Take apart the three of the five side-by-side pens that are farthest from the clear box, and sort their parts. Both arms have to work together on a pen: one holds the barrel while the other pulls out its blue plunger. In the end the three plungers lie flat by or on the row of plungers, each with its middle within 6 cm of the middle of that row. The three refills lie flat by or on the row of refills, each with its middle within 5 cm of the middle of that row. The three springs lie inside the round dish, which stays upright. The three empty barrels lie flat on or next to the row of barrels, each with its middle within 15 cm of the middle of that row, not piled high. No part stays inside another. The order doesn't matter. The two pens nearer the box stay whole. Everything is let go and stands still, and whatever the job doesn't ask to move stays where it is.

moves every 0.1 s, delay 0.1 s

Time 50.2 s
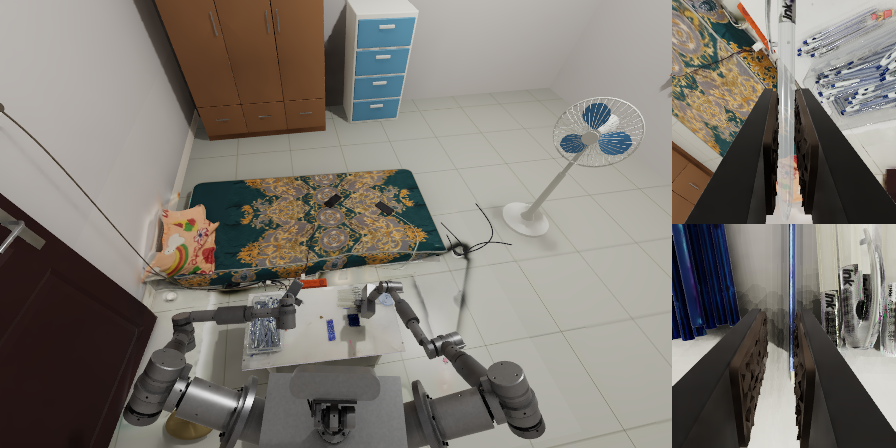C552 R538874395472596502508500600011e590760317 L456801381489588546450535421007e376746331

R501500504
R500500502
hold
hold
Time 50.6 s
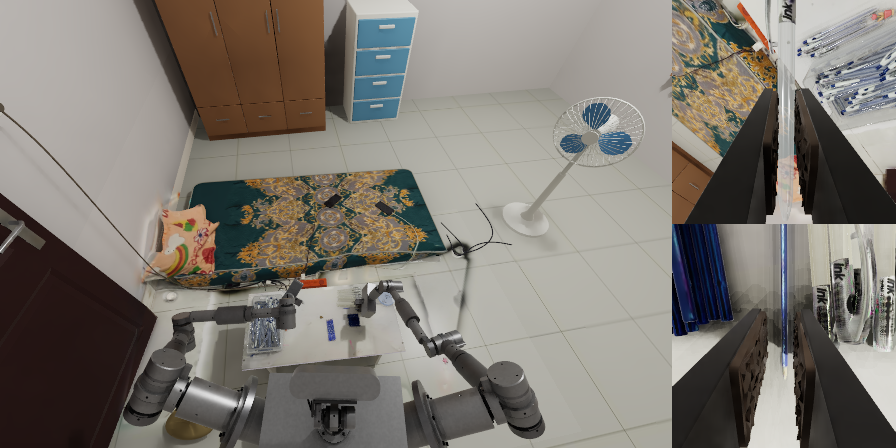C552 R539874396473596502508500600011e590760318 L456801381489588546450535421007e376746331

hold
R500501501
hold
R500501501
R500502501
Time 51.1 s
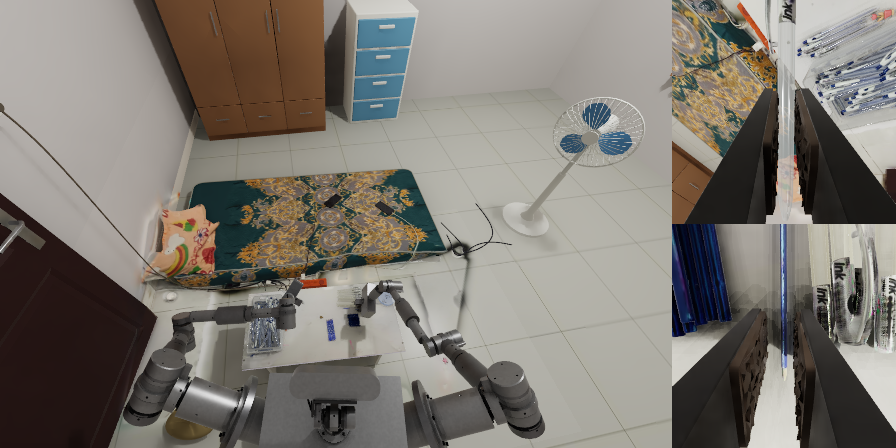C552 R539874396473596502508500600011e590759318 L456801381489588546450535421007e376746331

R500502501
R500502500
R500500500
R500500500
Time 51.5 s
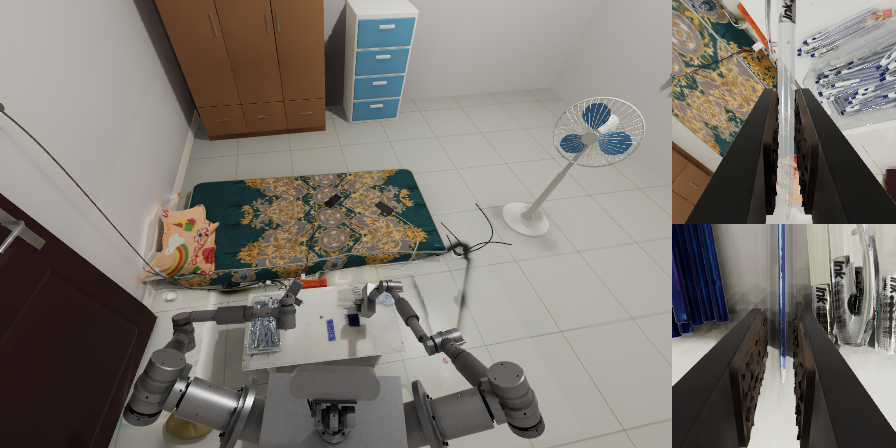C552 R539875396473596502508501600011e590759319 L456801381489588546450535421007e376746331

hold
hold
R500500500500500500489
R500500500500500500489
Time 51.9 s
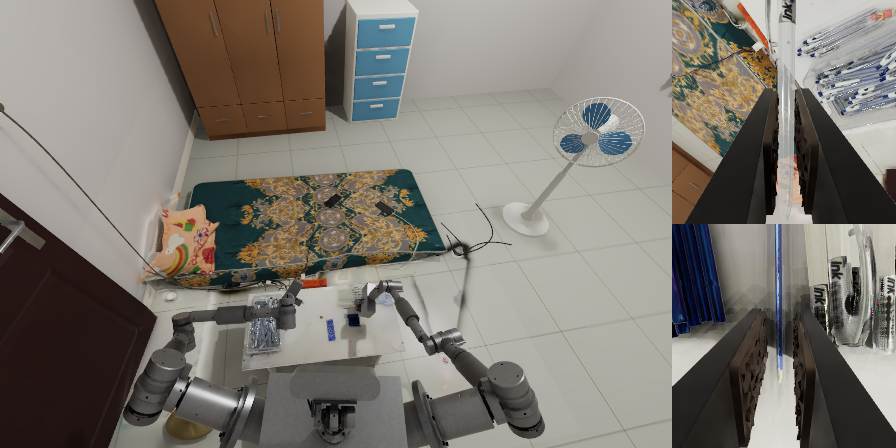C552 R539875396472596502508500600006e590759319 L456801381489588546450535421007e376746331

hold
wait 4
R500490500
R500480500
R501479499
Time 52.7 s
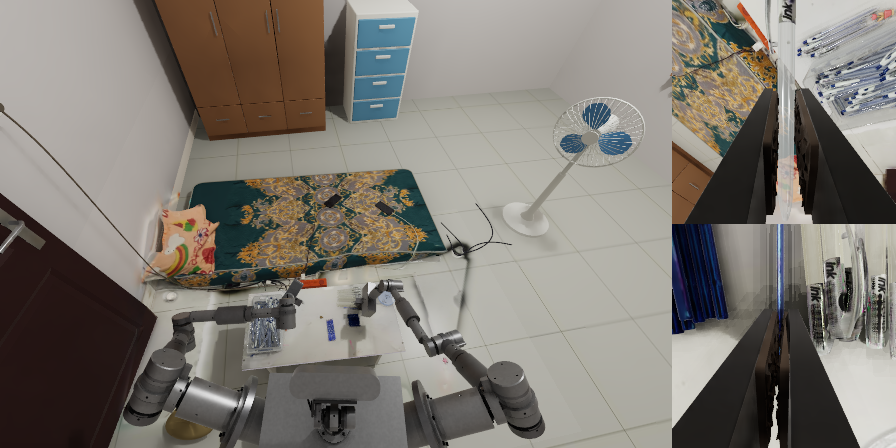C552 R539872397472596502508500600001e591760317 L456801381489588546450535421007e376746331

R501477500
R500488499
R500498499
hold
